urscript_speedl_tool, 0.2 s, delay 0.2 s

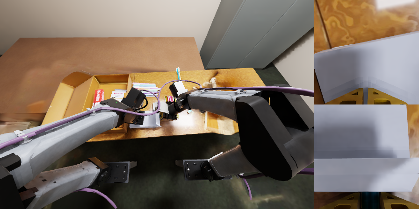R 32 545 210, -55 83 -3, -4 1 100, 14. L -102 524 190, 5 96 27, 99 -1 -15, 0. Camera 565, 1 89 46, 100 -1 0

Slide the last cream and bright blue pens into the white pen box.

speedl(in_tool([0.000, 0.000, 0.000, 0.00, 0.00, 0.00]), a=5) # right
rq_move(183) # right
speedl(in_tool([0.000, 0.003, 0.000, 0.00, 0.00, 0.00]), a=5) # left
rq_move(255) # left
